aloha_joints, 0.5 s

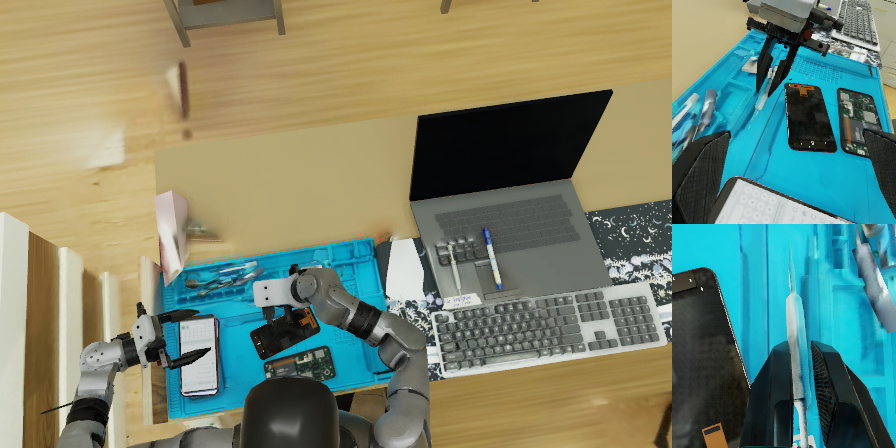R joints -60 -17 51 8 3 46 54, 269 75 33, 1 58 -81, 99 12 10, 11. L joints 15 84 -10 6 -72 -20 -72, 197 203 119, 32 -90 -29, -90 -38 20, 73. Camera 75 -48 1107, 31 -1 -95, -2 -100 0
[0.269, 1.458, -0.169, 0.104, -1.249, -0.351, -1.257, 0.89, -1.050, -0.289, 0.895, 0.131, 0.048, 0.803, 0.945, 0.13]

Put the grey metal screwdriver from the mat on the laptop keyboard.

[0.269, 1.458, -0.169, 0.104, -1.249, -0.351, -1.257, 0.89, -0.687, -0.694, 0.453, -0.374, 0.144, 1.168, 0.880, 0.00]
